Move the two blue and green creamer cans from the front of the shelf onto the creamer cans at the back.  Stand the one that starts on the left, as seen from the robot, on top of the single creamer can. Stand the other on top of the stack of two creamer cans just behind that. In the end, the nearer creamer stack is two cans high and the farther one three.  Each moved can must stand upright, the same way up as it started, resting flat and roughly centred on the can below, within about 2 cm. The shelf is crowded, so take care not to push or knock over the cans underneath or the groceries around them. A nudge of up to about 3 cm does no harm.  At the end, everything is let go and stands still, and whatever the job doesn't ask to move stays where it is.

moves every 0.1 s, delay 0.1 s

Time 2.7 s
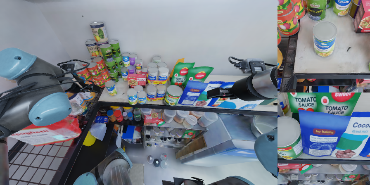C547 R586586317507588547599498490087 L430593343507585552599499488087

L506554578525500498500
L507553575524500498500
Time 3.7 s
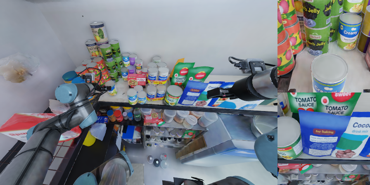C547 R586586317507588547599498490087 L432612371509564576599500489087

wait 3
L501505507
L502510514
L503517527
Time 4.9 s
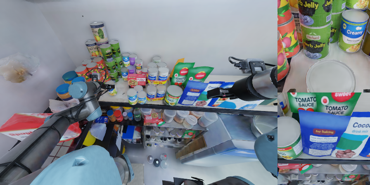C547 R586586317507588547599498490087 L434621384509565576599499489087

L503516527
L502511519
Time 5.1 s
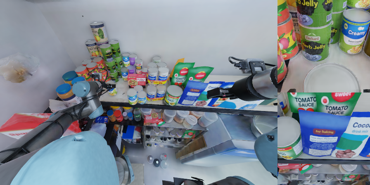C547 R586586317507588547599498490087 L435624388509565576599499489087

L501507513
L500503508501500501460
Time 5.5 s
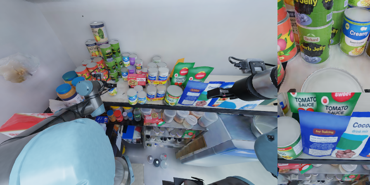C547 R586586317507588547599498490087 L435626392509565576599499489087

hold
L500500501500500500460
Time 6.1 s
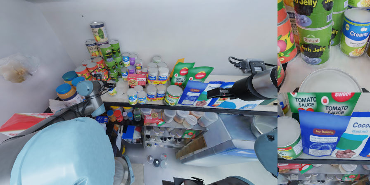C547 R586586317507588547599498490087 L435626392509564576599500489074

L503462505500498500490
L505444511500496500490
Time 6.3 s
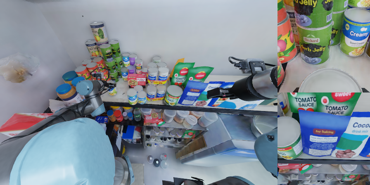C547 R586586317507588547599498490087 L435625392509565576599500489074

L516436529500493500490
L526433545501491500490
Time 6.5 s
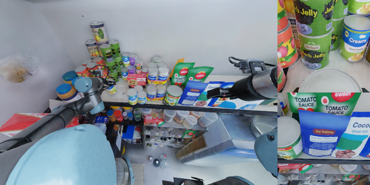C547 R586586317507588547599498490087 L436619394508565576599500490074

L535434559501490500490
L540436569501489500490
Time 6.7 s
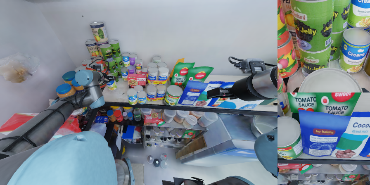C547 R586586317507588547599498490087 L438611398505565576600500493074

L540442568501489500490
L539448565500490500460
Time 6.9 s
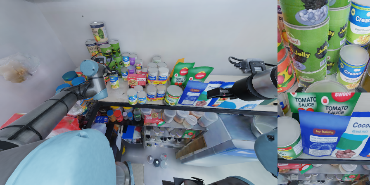C547 R586586317507588547599498490087 L443603406502564577600500498066

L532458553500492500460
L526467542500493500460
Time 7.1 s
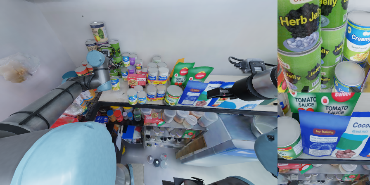C547 R586586317507588547599498490087 L448597414499564577600500502053

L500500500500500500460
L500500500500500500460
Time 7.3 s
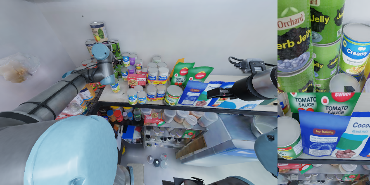C547 R586586317507588547599498490087 L451593419497564576600500505036

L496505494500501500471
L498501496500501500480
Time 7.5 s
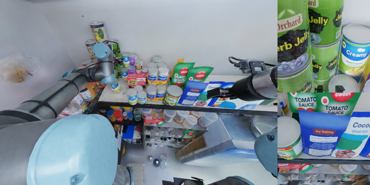C547 R586586317507588547599498490087 L451594419497565576600499505016

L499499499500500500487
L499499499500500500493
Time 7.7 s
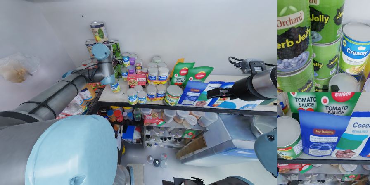C547 R586586317507588547599498490087 L451594419497565576600499504002

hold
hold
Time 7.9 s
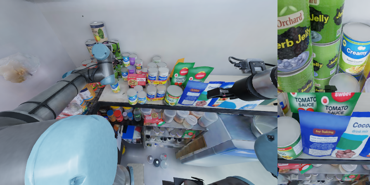C547 R586586317507588547599498490087 L451594419497565576600499504000

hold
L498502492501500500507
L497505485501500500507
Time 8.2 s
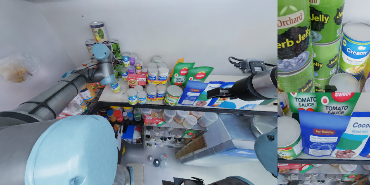C547 R586586317507588547599498490087 L450594419497565576600499504000

L494512471501501500523
L492518459500501500523
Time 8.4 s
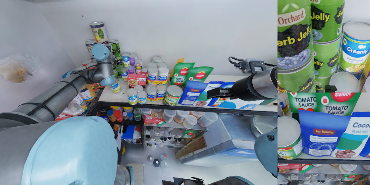C547 R586586317507588547599498490087 L450594417497564576600499504002

L489525444500501501540
L487531432500501501538
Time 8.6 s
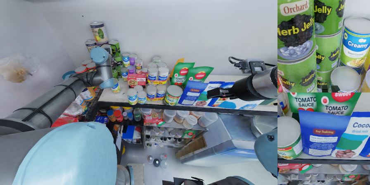C547 R586586317507588547599498490087 L449596413497564577600499504010

L486534425500502501540
L486537420500502500540
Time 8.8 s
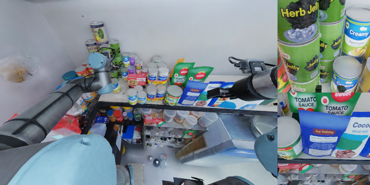C547 R586586317507588547599498490087 L448600405498564576600500503027

L487535425500502500540
L488532431500502500538
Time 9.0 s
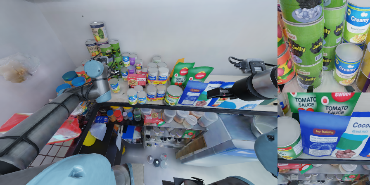C547 R586586317507588547599498490087 L446604396498564576600500503046

L490526444501501500539
L492520456501501500529
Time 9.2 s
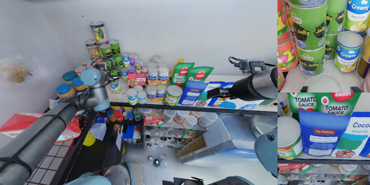C547 R586586317507588547599498490087 L444608387499564576600500502062

L495514471501501500521
L497508483500500500512
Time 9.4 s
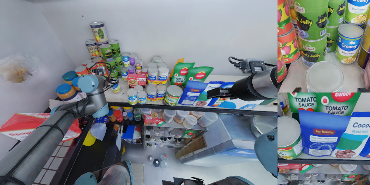C547 R586586317507588547599498490087 L443610381499564577600500501079

L499505491
L499502496
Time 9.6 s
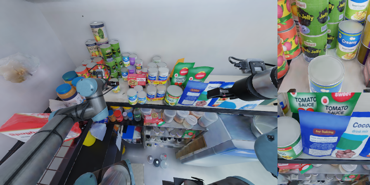C547 R586586317507588547599498490087 L442612379499564577600500501087

L500501498
hold
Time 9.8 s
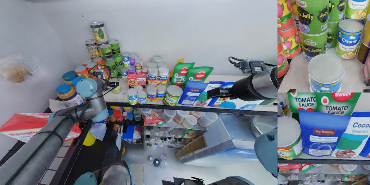C547 R586586317507588547599498490087 L442612378499564577600500501087

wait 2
L499506506
L499511513
L497520527
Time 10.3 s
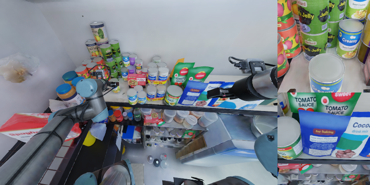C547 R586586317507588547599498490087 L442612378499564577600500502087

L496526538
L496528544
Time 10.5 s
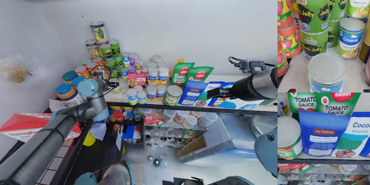C547 R586586317507588547599498490087 L442614381499564577600500502087

L496530546
L497527542
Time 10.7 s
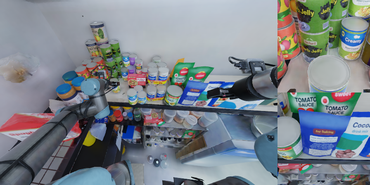C547 R586586317507588547599498490087 L441618386499564577600500502087

L498524538
L499520533
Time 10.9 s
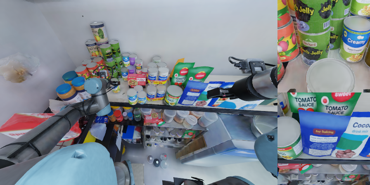C547 R586586317507588547599498490087 L441621391499564577600500502087

L500516529
L500511521
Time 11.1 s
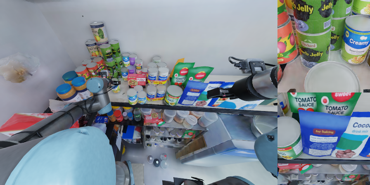C547 R586586317507588547599498490087 L441624395499564577600500502087

L500507514
L500504508500501500460
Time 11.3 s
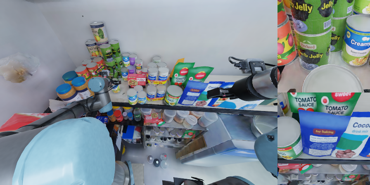C547 R586586317507588547599498490087 L441625398499564577600500502087

L500502505500501500460
L500501503500501500460
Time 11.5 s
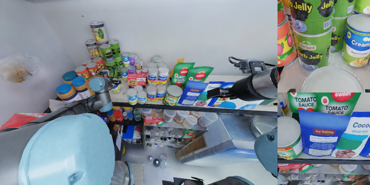C547 R586586317507588547599498490087 L441626399499564576600500501087

hold
L500499501501500500460
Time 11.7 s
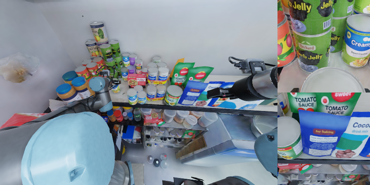C547 R586586317507588547599498490087 L441626400499564576600500501077

L500499500500500501460
L500499500500500500460
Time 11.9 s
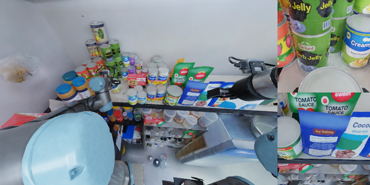C547 R586586317507588547599498490087 L441626400500564577600500501074

L500499499500500500460
hold
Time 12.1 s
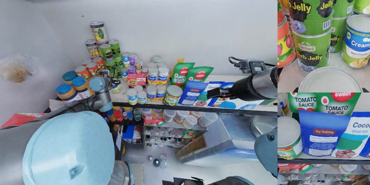C547 R586586317507588547599498490087 L441626400499564577600500501074

L500491499
L500483499
L501467501500499500490
L502451504
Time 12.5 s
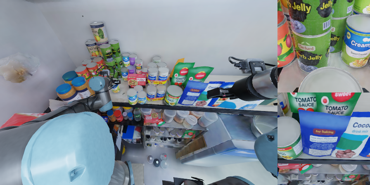C547 R586586317507588547599498490087 L441625400500565576600500501074

L509440518501498501490
L517433531501497500490
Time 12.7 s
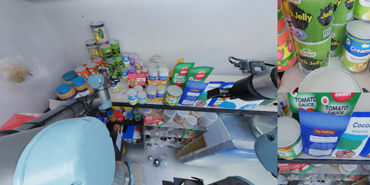C547 R586586317507588547599498490087 L441621400499565576600500501074

L524431543501497500490
L529430551501496500490
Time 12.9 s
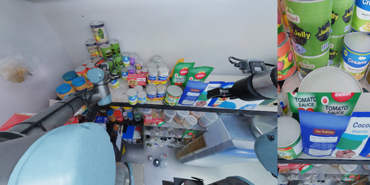C547 R586586317507588547599498490087 L443611405498564577600500503074

L529438552500497500490
L527443549500497500490
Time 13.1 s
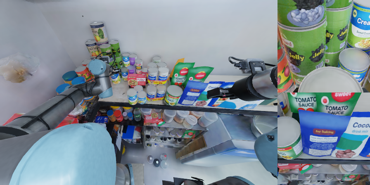C547 R586586317507588547599498490087 L446605410497564577600500504074

L522455540
L518464531
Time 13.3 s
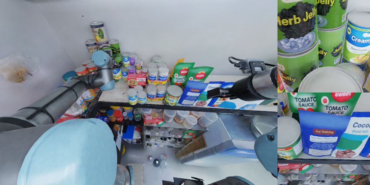C547 R586586317507588547599498490087 L449598416496564576600500505074

L512476520
L508485512
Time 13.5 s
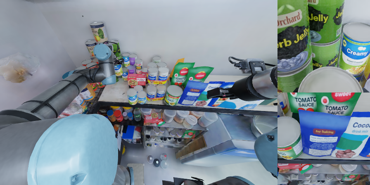C547 R586586317507588547599498490087 L451594420496564576600500506074

L504491506
L502495503
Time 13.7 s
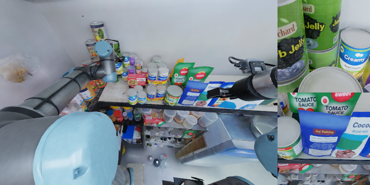C547 R586586317507588547599498490087 L453592422496564576600500506074

L501497501
hold
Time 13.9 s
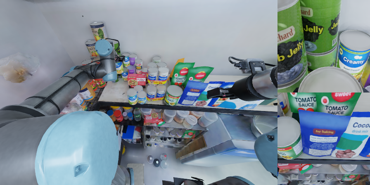C547 R586586317507588547599498490087 L453591423495564576600500506074

hold
L500499498
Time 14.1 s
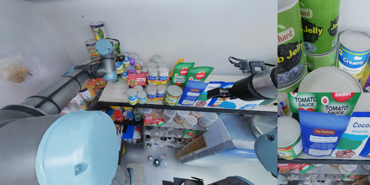C547 R586586317507588547599498490087 L453591423495564576600500506074

L500499498
L500499498
L500499498
L500499498
L500499498
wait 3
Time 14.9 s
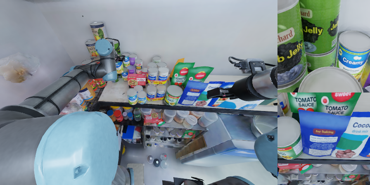C547 R586586317507588547599498490087 L453590422495564576600500506074

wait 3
L502502508500498500490
L504503515500496500490
L508505527500493500490
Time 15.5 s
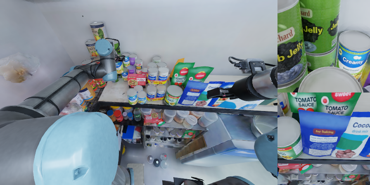C547 R586586317507588547599498490087 L453590422495564576600500506074

L511507537500491500490
L514509543500489500490
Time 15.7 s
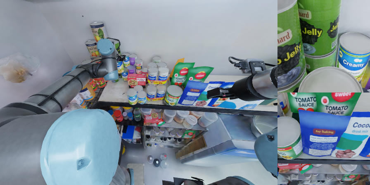C547 R586586317507588547599498490087 L454591425493564576600500509074

L515511546500489500490
L513515538500491500490
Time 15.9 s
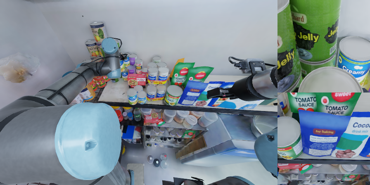C547 R586586317507588547599498490087 L455592430490564576599500513074

L510518529500493500490
L507519519500495500490
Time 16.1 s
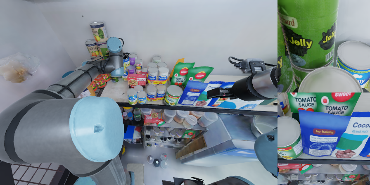C547 R586586317507588547599498490087 L457593435487564576598500517074

L504518511
L502513506
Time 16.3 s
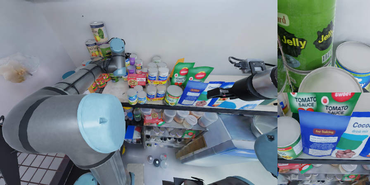C547 R586586317507588547599498490087 L458595437485564575598500520074

L501509503
L501506502500500500514
